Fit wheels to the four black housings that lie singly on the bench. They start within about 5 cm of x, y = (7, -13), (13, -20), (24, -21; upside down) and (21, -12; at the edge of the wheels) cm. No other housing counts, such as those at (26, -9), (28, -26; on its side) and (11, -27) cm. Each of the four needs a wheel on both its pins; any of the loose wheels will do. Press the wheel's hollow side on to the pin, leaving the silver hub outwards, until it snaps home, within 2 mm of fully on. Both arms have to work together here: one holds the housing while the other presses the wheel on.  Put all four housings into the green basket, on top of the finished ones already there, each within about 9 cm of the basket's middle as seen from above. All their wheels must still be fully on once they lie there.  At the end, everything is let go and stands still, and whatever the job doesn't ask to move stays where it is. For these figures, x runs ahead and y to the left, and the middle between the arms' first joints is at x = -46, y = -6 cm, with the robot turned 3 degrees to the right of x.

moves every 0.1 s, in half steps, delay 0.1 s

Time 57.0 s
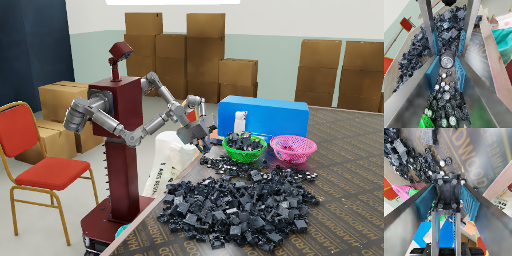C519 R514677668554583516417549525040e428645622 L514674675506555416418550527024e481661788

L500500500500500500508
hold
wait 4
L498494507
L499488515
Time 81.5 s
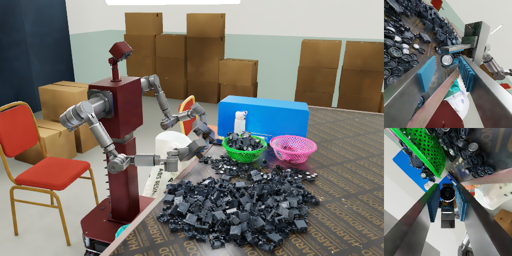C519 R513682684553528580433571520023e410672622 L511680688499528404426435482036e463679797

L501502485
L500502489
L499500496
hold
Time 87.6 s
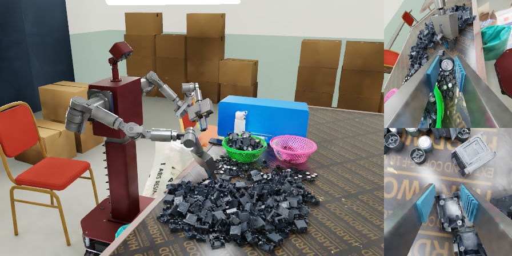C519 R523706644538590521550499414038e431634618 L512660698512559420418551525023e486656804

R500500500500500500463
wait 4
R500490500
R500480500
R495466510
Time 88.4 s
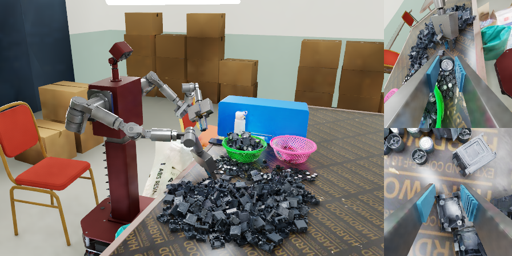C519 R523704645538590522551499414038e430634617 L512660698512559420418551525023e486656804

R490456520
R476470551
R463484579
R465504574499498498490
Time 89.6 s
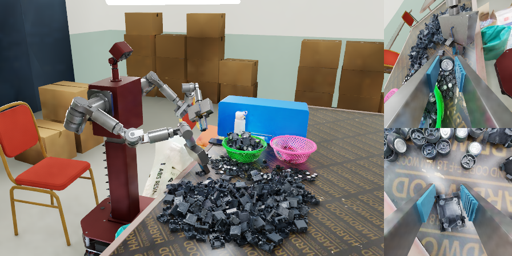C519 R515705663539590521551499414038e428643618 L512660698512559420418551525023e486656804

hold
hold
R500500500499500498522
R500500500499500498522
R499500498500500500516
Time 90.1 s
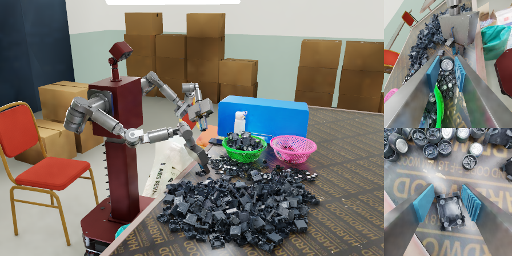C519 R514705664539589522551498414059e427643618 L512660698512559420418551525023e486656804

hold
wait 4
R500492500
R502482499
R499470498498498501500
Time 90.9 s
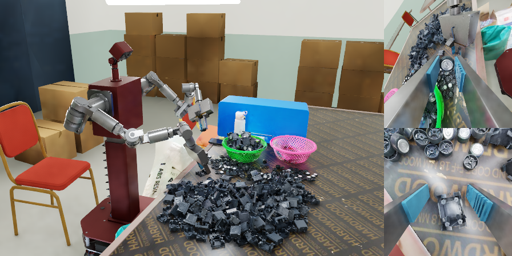C519 R514704664539590522551498414059e428642618 L512660698512559420418551525023e486656804

R495460498499496503500
R486476490498486505500
R476492481495478510500
R477502483497482510500
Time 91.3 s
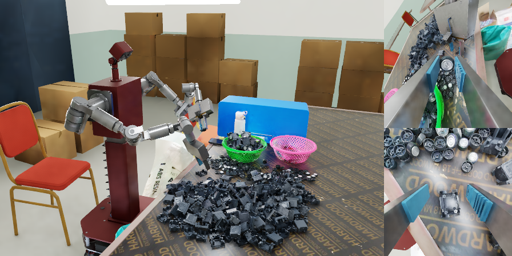C519 R511699662533592523560499420059e429639617 L512660698512559420418551525023e486656804

R481508488498486507500
R491506493499492503500
hold
hold
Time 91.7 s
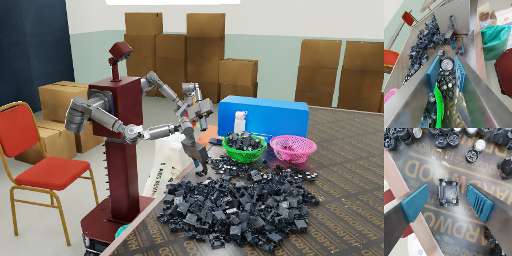C519 R509700660529593524565500424059e429638616 L512660698512559420418551525023e486656804

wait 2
R500502500
R502508499
R501516497
R502526499
R500532500
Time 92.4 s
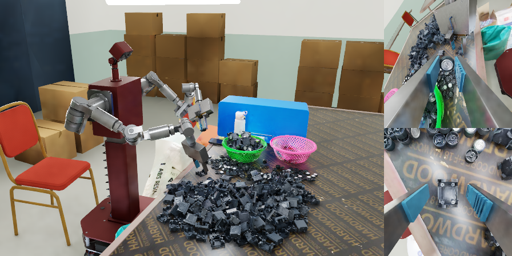C519 R510702659529592524565499424059e429639616 L512660698512559420418551525023e486656804

R500526500
R500516500
R500508500501498502460
R500504500501498502460
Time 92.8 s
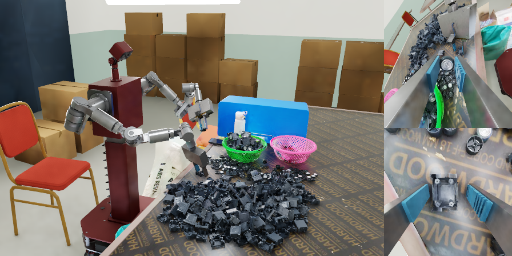C519 R509707658528593524565500424040e428641616 L512660698512559420418551525023e486656804

R500500500500500500461
R500500500500500500461
R500500500500500500461
hold
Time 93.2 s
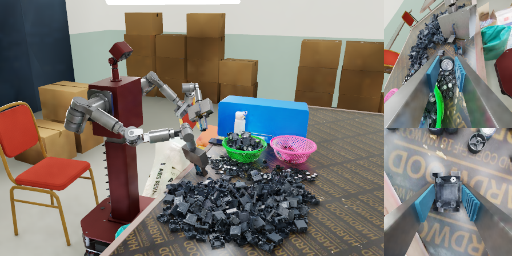C519 R510707659528593524565500424040e428640617 L512660698512559420418551525023e486656804

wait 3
R500490500
R500480500
R501466502503512501490
R501454504505522502490
R503456509515548505490
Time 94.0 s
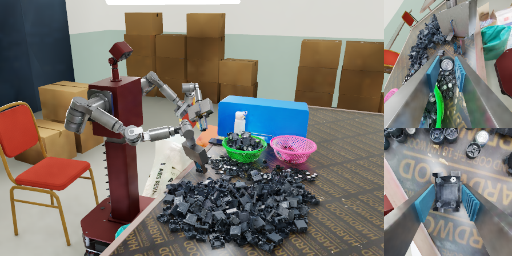C519 R509702660529593524560502420040e429639617 L512660698512559420418551525023e486656804

R507460512524574508490
R507466512529586511490
R505468515532590512490
R506468517534588511490
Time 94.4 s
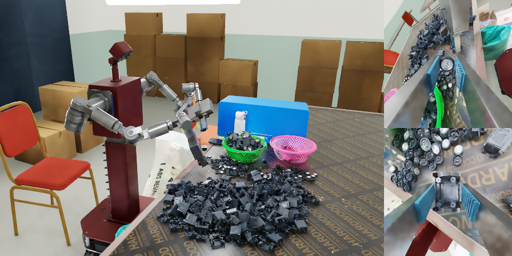C519 R511693662537590523506522403040e428640616 L512660698512559420418551525023e486656804

R508466516538590510490
R508466516539588509490
R506468517539586509490
R506468517544586510490 L499508485499498503490
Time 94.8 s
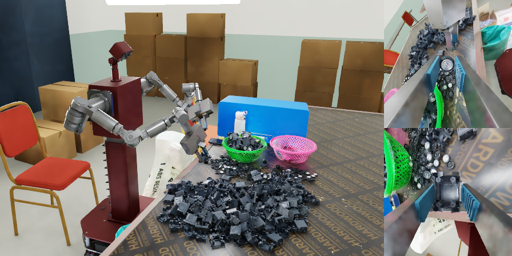C519 R513685665546587520436547440040e428644620 L512660698512559420418551525023e486657803

R506468517546586509490 L499516468498496507490
R506470517543582508490 L499528443496494512490
R506470517543576506490 L498536422495492515490
R504480511533554503490 L496532431496494512490
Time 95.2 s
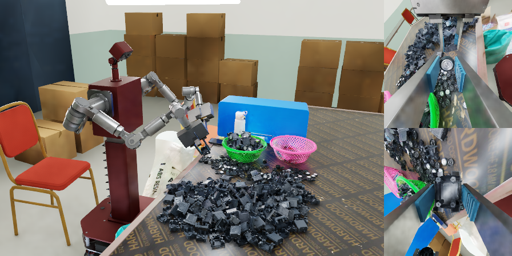C519 R514679668552583518415553500040e427647625 L512665689511558419413546520023e484659798

R501488508520534503490 L500530447498496507490
R499494504510516503490 L500520466
L500510481
Re502494487 L501504491
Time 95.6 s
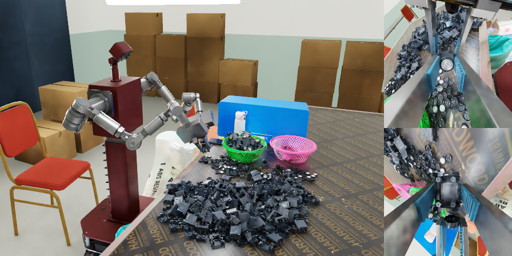C519 R514676670555582517417550526040e427649629 L511671678511557419411542518023e482661790

Re502494487
hold
hold
hold
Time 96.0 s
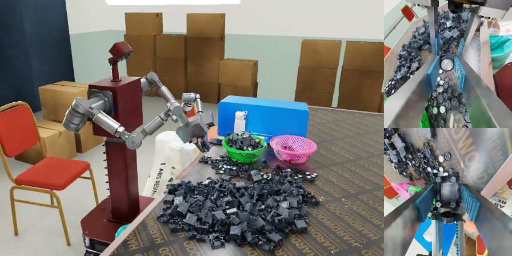C519 R513676671554582518417549525040e427648628 L511671678511557419411542517023e482661790

L501500502498502501490
L501502502
L501504502499504503490
L499506498
L501508491
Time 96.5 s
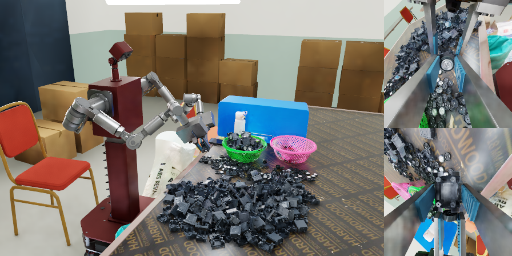C519 R513676671554582518417549525040e427648628 L511672678508557418411541519023e482661790

L501510485500502500490
L501510485
L501510485
L499506492
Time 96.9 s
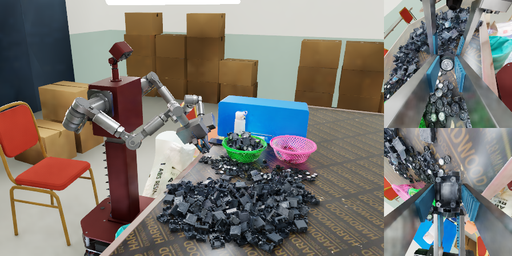C519 R513677669554583517417549526040e427648628 L512674675507556418411541520023e481661789

L500500500
L501498504
L499498504
hold
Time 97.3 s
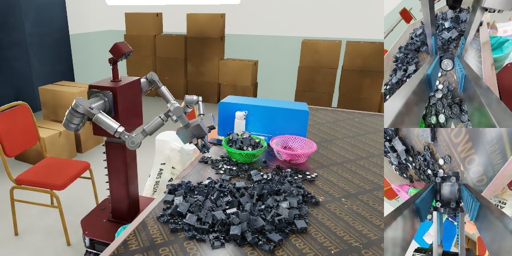C519 R513677670554583517417549525040e427648628 L512674675507556418411541520023e481661788

hold
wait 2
L500500500500500500514
L500500500500500500512
L500500500500500500508
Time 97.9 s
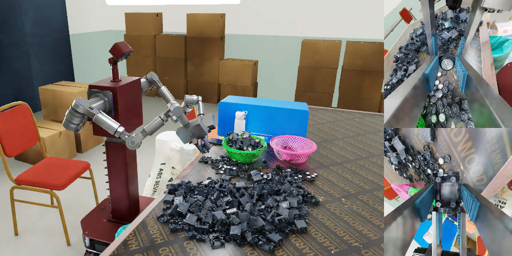C519 R513677670554583517417549525040e427648628 L512674675507556418411541520035e481661788

hold
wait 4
L499494509
L499490515
L501494533509502497500
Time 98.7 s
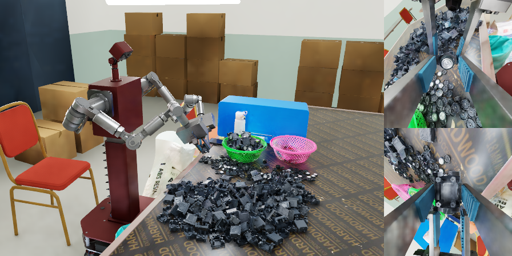C519 R513677670554583517417549525040e427648628 L512673677508556418411541520035e483659789

L504498547517504494500
R500500500494484496490 L513520559534508488500
R501500502488470491490e499494467 L517546564549512482500
R501500502476444481490e494496449 L517556566557520482500
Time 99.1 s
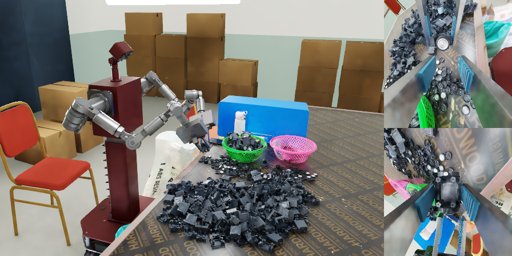C519 R513676671555581521416553514040e427648625 L514678689509574434416541535035e487652790

R502500499463418473490 L521560569562524482500
R499500498461412467490 L521562569562526488500
R499498498459410462490 L520560567561526493500
R499500498457412458490 L517556558554524496500e486472424
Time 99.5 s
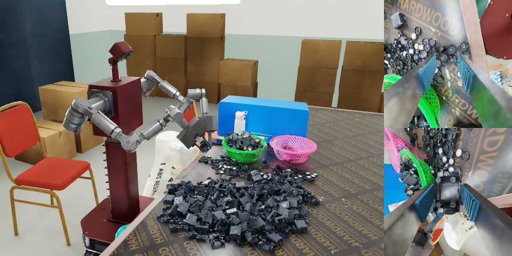C519 R514676671556576532440565453040e425648614 L518690703507594468428527563035e491640783

R500500500458412454490 L514554550547524500500e476486421
R500500500458414449490 L505550530529514502500
R500500500458418447490 L500542513513506502500
R502500499458420443490 L502530506506504500500
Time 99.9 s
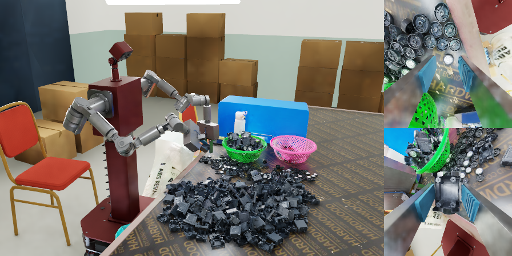C519 R514675672556567549522545413040e421648604 L520701713505600496438506578035e488636771

R500500500459420440490 L500520500e488520490
R498500501460424436490 L500510500e488520491
R500498500464430434490
R499500498479458461490
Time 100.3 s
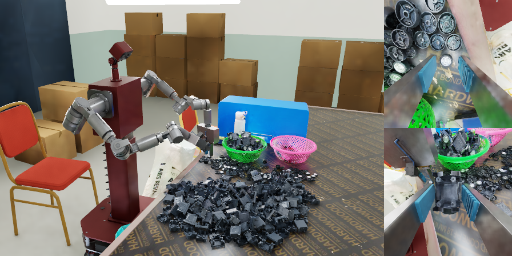C519 R514675672554557562578494438040e418650600 L520705713505600497438505579035e486639769

R500500500479460459490
R501498502467444438490
R500500500476458451490
R500500500487474471490
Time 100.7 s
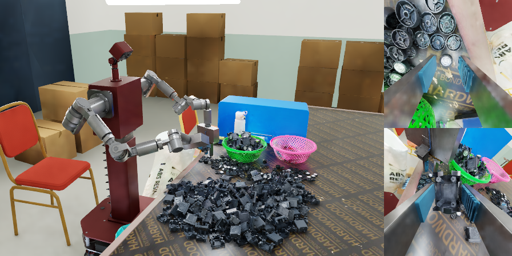C519 R514675672552550569584455470040e416653600 L520705713505600497438505579035e486639769

R500500500493488486490
hold
hold
hold
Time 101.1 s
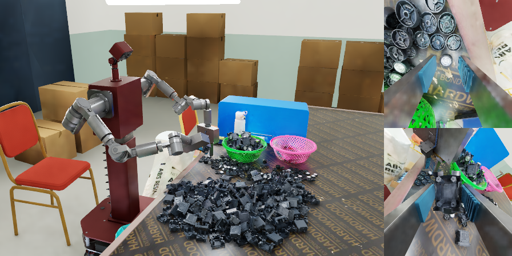C519 R514675672551549570583449475040e416653600 L520704713505600497438505579035e486639769

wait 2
L502502499
L502506499
L504510499
L504514499
L502514499
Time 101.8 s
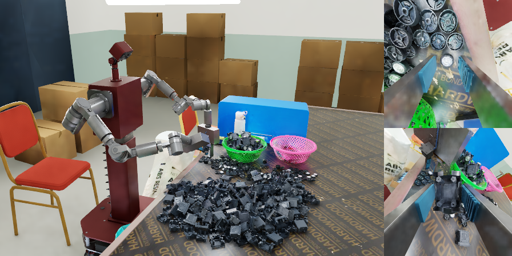C519 R514675672551549570583449475040e416653600 L521706713505600497439506579035e486639769

L500512500
L500506500
hold
hold
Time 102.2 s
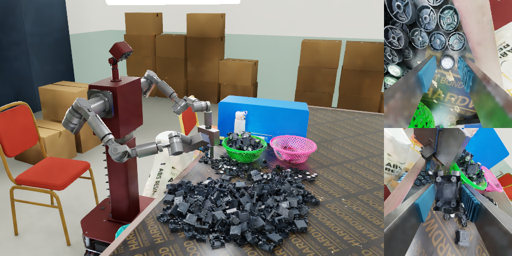C519 R514675672551549570583449475040e416653600 L521708713505600497438506579035e486640769

hold
hold
L500502500
L500504500
hold
L500502500
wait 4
L500502500500500500466
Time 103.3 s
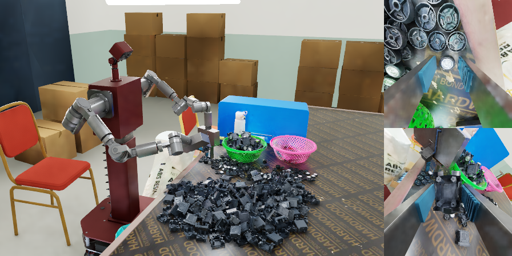C519 R514675672551549570583449475040e416653600 L521708713505600497438506579035e486640769

L500500500500500500466
L500500500500500500478
L500500500500500500478
L500500500500500500478
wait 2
L500492500
L500484500
L501468496496498499490
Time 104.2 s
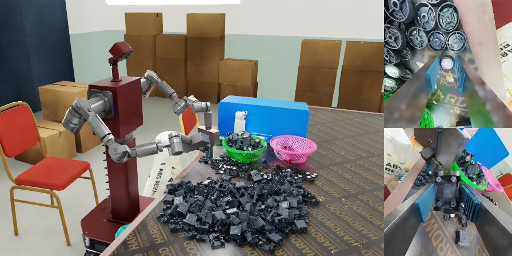C519 R514675672551549570583449475040e416653600 L521707713505600497439505579023e486640770

L498454490491498499490
L495440474471494498490
L489432457454490497490
L486428450442490499490
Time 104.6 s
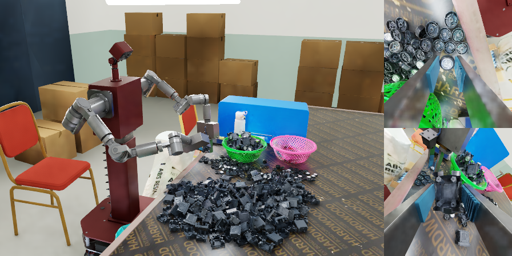C519 R514675672551549570583449475040e416653600 L520695707508597477436522573023e487643777

L485422440433490503490
L485424442432490507490
L485424440432490507490
L485430442438494510490
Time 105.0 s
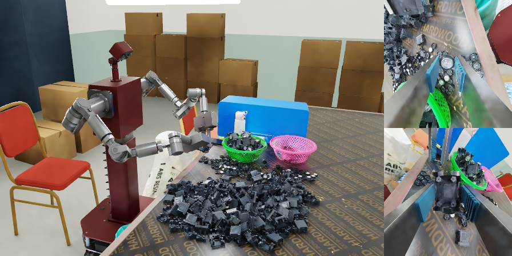C519 R514675672551549570583449475040e416653600 L516678692508573432430553549023e484656787

L489440445445496511490
L492466450463498509490
L496494459481500505490
L499502473492500501490
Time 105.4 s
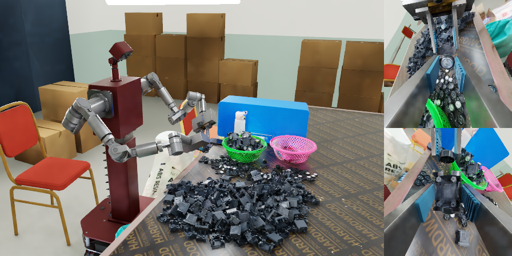C519 R514675672551549570583449475040e416653600 L514670681505551414427560531023e478665789

L500506483
L501504491
hold
hold
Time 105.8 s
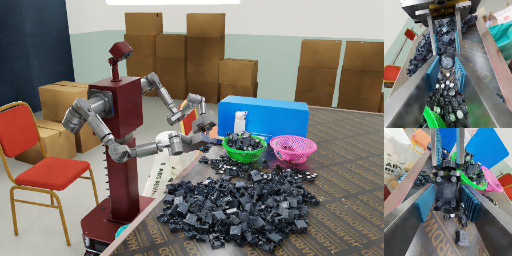C519 R514675672551549570583449475040e416653600 L514672679505550414426560531023e477666787

hold
L501500502499500503490
hold
L501500497499504503490
L501502496497504503490
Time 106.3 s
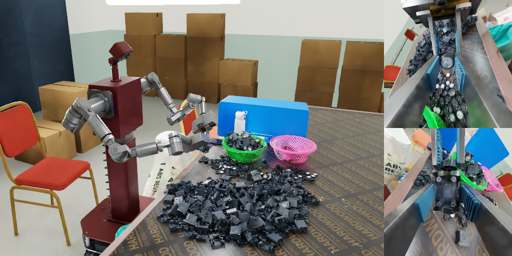C519 R514675672551549570583449475040e416653600 L514672679503550414426559532023e477666787

L500504489
L500508483
L500508483
L501508485
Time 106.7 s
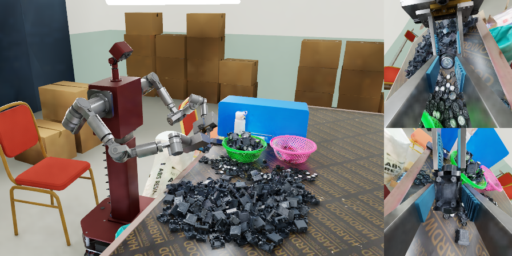C519 R515675671552549570582449475040e416653600 L515673676503549413425559531023e477666786

L499504492
hold
L501498502
L501498504
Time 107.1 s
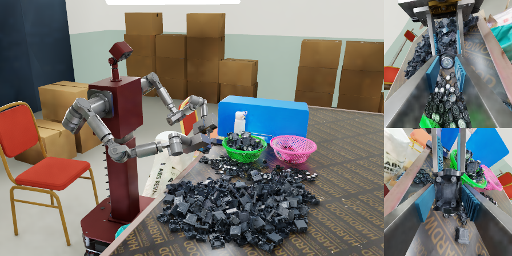C519 R515675670552550570582449475040e416653600 L515673676503549413425559531023e476666785

hold
hold
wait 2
R500500500500500500527
R500500500500500500527
